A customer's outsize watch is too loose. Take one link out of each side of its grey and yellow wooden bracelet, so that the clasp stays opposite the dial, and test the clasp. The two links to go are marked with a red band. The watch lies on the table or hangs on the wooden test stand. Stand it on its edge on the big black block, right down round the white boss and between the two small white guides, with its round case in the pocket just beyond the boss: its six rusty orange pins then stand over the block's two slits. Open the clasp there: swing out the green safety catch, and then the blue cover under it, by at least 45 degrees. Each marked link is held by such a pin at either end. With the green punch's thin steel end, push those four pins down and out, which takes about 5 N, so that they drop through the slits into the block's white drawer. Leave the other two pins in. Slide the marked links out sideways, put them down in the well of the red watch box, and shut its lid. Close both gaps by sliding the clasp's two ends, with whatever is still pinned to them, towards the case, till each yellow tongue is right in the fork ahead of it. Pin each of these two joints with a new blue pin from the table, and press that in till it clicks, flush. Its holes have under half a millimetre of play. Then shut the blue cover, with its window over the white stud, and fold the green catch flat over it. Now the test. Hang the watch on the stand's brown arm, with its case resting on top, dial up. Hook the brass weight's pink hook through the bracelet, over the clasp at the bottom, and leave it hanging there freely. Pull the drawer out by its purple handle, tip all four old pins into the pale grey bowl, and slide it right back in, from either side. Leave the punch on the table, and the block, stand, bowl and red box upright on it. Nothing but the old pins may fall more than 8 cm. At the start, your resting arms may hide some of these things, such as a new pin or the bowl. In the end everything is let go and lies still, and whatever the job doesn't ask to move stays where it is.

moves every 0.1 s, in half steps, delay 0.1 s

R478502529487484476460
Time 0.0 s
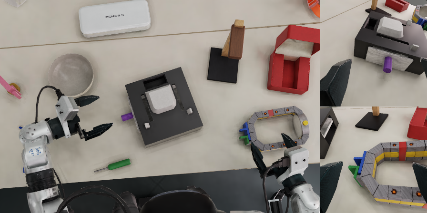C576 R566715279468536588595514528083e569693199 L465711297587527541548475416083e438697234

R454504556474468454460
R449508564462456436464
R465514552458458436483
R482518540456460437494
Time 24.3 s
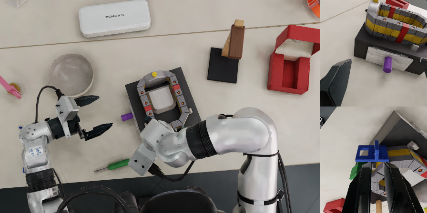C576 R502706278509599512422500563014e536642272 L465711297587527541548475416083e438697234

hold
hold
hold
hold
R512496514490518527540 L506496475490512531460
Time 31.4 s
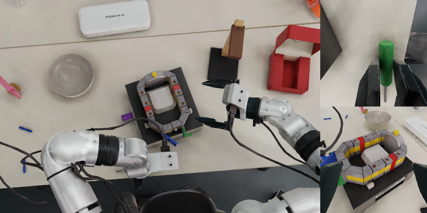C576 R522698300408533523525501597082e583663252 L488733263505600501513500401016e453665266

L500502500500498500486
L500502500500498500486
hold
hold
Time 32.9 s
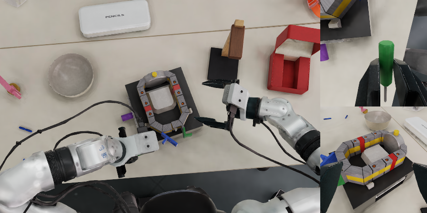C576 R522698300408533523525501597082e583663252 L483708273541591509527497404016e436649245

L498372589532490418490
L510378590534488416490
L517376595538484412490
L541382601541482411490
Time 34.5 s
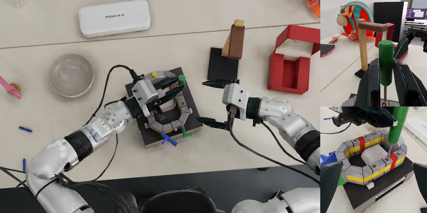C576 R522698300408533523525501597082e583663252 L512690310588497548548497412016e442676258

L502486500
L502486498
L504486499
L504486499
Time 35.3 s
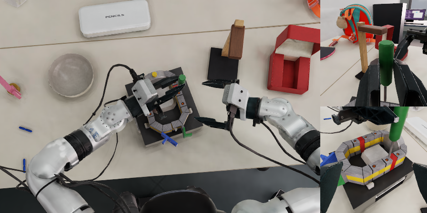C576 R522698300408533523525501597082e583663252 L513689310588495547547499412016e442675258

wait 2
L498504500502498502490
L498508498
L496512497504500501490
L494516497
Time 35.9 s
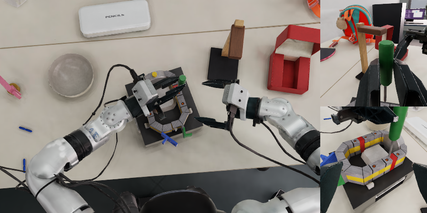C576 R522698300408533523525501597082e583663252 L513689309588495547547501412015e442676258

L494516499
L498510498
L500508498
L500510498
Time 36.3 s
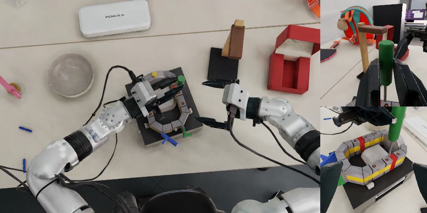C576 R522698300408533523525501597082e583663252 L512690309588494547547502412015e442676257

L500510498
L500508498
L500506500
L500504500
hold
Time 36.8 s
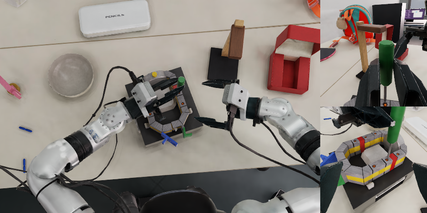C576 R522698300408533523525501597082e583663252 L512690309588494547547501412016e442677257

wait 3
L498504500
L498506500498500498490
L498510500
L500510500498500500490
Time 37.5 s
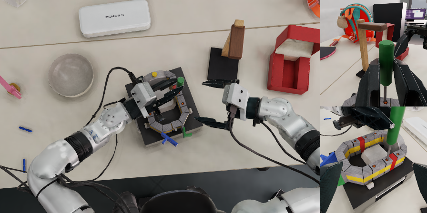C576 R522698300408533523525501597082e583663252 L512692309588494547547500412016e442677257

L500512500497500504490
L500516500
L498520498495500505490
L498524498495500507490
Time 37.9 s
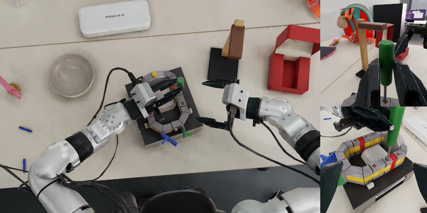C576 R522698300408533523525501597082e583663252 L512692309588494547547500412016e443678257

L498528498497500506490
L500532500497500504490
L500536500498500502490
L500534500500500500490
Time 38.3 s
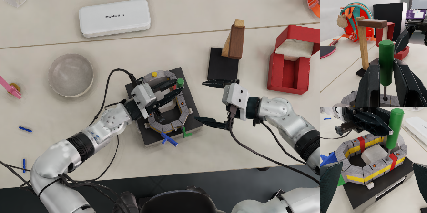C576 R522698300408532523525501597082e583663252 L512696309588494548548500412016e444680257

L498518500
L498512500
hold
hold
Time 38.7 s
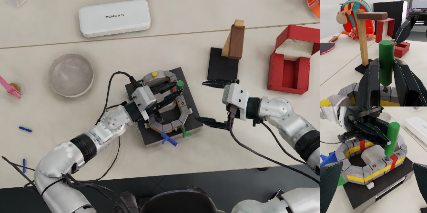C576 R522698300408532523525501597082e583663252 L512698309588494548548500412016e444682257

hold
hold
L500492498
L500484498
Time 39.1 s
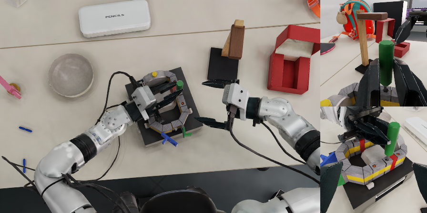C576 R522698300408532523525501597082e583663252 L512698309588494548548500412015e444681257

L502472498
L502466500
L502462502
L502458502
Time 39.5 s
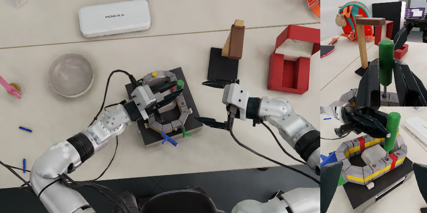C576 R522698300408532523525501597082e583663252 L512693309588495547547501412015e443678257

L502456502
L502456502
L492472531
L482488560
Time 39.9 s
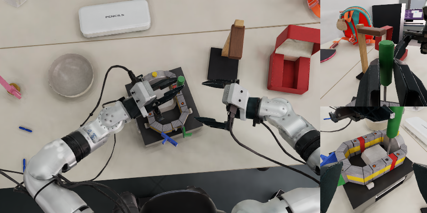C576 R522698300408532523525501597082e583663252 L512687309589494546546501411015e442675257

L480504554
L483508532
L492510511
L499510506
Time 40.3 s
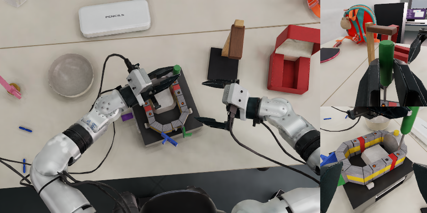C576 R522698300408532523525501597082e583663252 L510689316588495547547500412015e444676259

L499504504
hold
hold
hold
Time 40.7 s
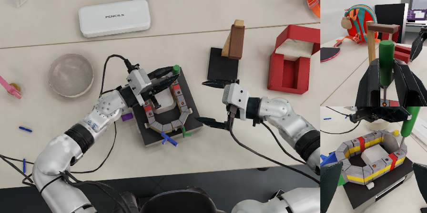C576 R522698300408532523525501597082e583663252 L509690316588494547548500412015e445677259

hold
L500504502498500502490
L500508502
L500512502497500504490
L500516500
L500518500495500503490
L500518498495500503490
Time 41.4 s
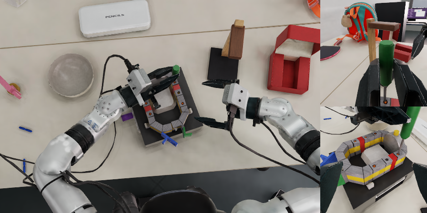C576 R522698300408532523525501597082e583663252 L509692317588496548548500412015e445677259

L500518498495500505490
L500522498493502505490
L500528498495502503490
L500530498498500502490
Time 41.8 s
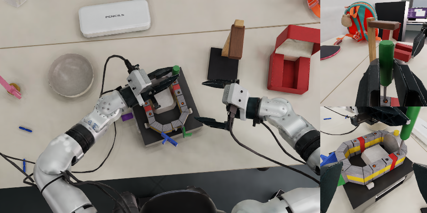C576 R522698300408532523525501597082e583663252 L509692317588495547547501412015e446678259

L500536498
L500540498496500501490
L500538500495500503490
L496528501495500503490
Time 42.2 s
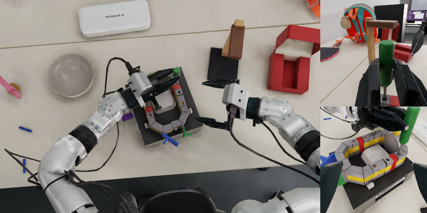C576 R522698300408532523525501597082e583663252 L510696316588493547547500412016e447681260

L498516500
L500506500
hold
hold
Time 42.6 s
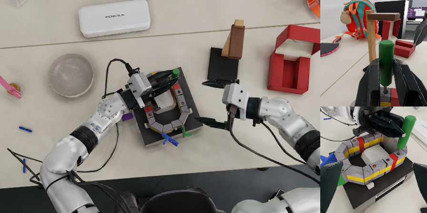C576 R522698300408532523525501597082e583663252 L509697317588495547547500412016e447682259

hold
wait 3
L500492500
L500484500
L500472498
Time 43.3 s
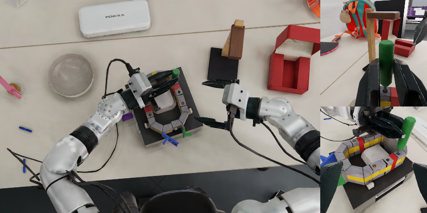C576 R522698300408532523525501597082e583663252 L510697316588496546547500411016e447681259

L500462500
L500458502
L500456502
L500454502
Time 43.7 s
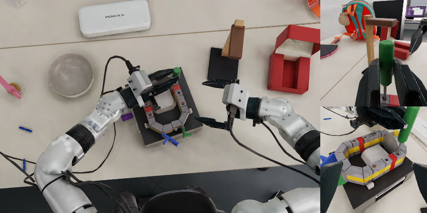C576 R522698300408532523525501597082e583663252 L510692316589497546546500411016e445677259

L499452504
L478468485
L452482467
L438490451
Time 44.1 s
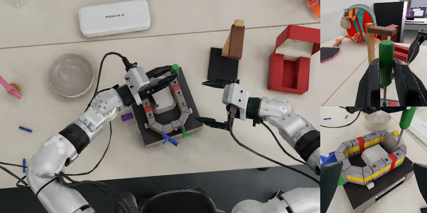C576 R522698300408532523525501597082e583663252 L505687314588497548548500412016e441673256

L443492444
L443494442
L443494442
L467502461
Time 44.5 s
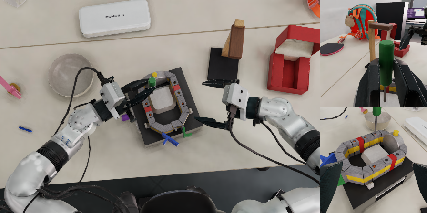C576 R522698300408532523525501597082e583663252 L493687305587497548548499412016e434671248

L491510481
L503516494
L496516499
L496510499
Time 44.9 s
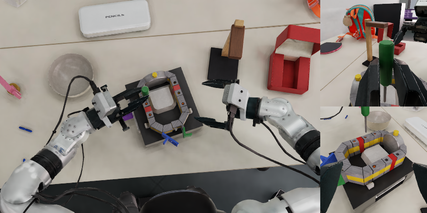C576 R522698300408532523525501597082e583663252 L491689303588496547547499412016e432671245

L498504500
hold
hold
L499506496
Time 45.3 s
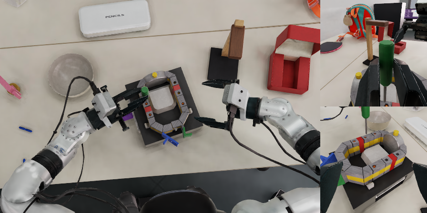C576 R522698300408532523525501597082e583663252 L491690303588496547547499412016e432672245

L499510494500498498490
L501508496
hold
hold
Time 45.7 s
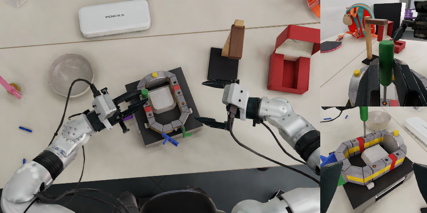C576 R522698300408532523525501597082e583663252 L491691302588495547547499412016e432673245

hold
hold
L498502500
L500506500
L500510500
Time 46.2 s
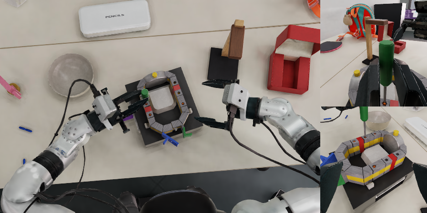C576 R522698300408532523525501597082e583663252 L491691302588495547547499412016e432673245

L498512500
L498514500497500504490
L498516500
L498520500495500505490
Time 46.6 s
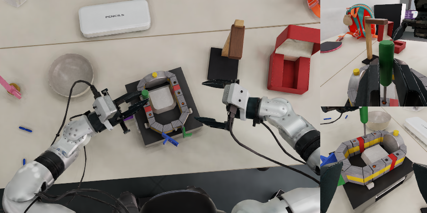C576 R522698300408532523525501597082e583663252 L492692302588494547547499412016e432674245

L498522500493500505490
L498528500495500503490
L498532500
L496538499498500502490
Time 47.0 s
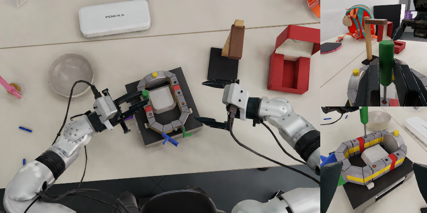C576 R522698300408532523525501597082e583663252 L492692302588491546547501412016e433675246

L496542501
L496536501495498503490
L496522499495500505490
L498508500
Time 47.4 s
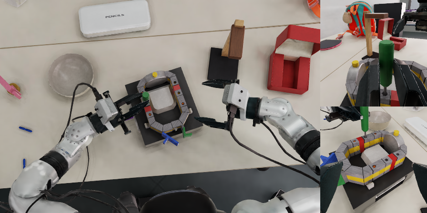C576 R522698300408532523525501597082e583663252 L491698302588494547547500412016e434678246

hold
hold
hold
hold
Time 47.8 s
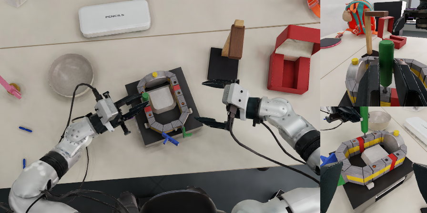C576 R522698300408532523525501597082e583663252 L491698302588495547547499412016e434678246

hold
L500492500
L498484500
L500474498
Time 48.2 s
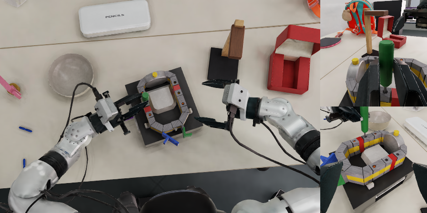C576 R522698300408532523525501597082e583663252 L491697302588496547547500412016e433676246

L502468500
L502460500
L502458502
L502456502
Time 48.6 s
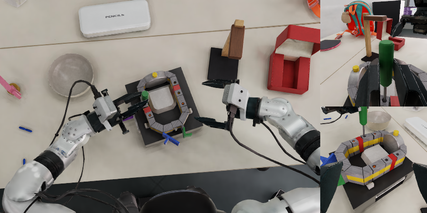C576 R522698300408532523525501597082e583663252 L491691302589496546546500411016e432673245

L504456503
L514472474
L524488445
L521506450
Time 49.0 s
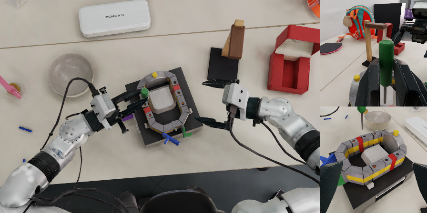C576 R522698300408532523525501597082e583663252 L492687298588496548548500412016e431670243

L516514474
L505516495
L500518500
L498512500
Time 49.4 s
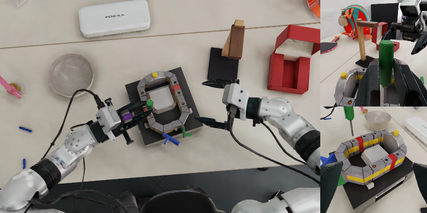C576 R522698300408532523525501597082e583663252 L494689295589496546546500411016e430670242

L500504500
hold
hold
L498504498503498496490
L497508495505498493490
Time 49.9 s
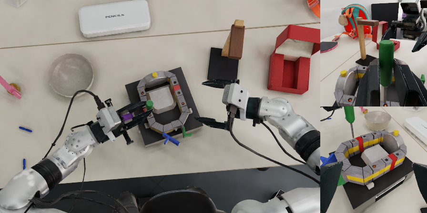C576 R522698300408532523525501597082e583663252 L494690295588495547547500412016e430671242

L497508495505498495490
L498506498
L500508500
L500512500498500500490
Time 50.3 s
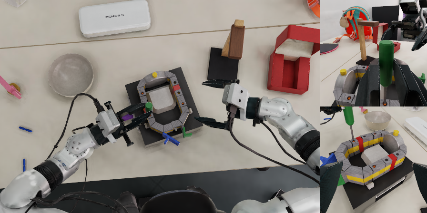C576 R522698300408532523525501597082e583663252 L494692294588492547547501412016e431673242

L500514498
L498516498495500503490
L498520498495500503490
L498524498493500505490
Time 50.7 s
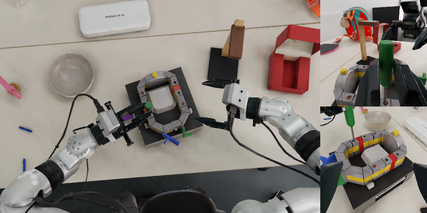C576 R522698300408532523525501597082e583663252 L494692295588492547547501412016e431674242

L498528498495500503490
L500534498496500501490
L500538498
L498526500502500498490
